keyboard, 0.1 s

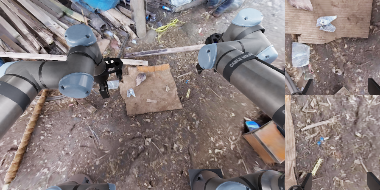R 348 594 410, 0 100 0, 99 0 13, 88. L -170 570 296, 0 100 -1, 23 -1 -97, 86. Camera 748, 0 91 42, 100 0 0

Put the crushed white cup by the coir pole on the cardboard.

R> x1 L> a6 r1 s6
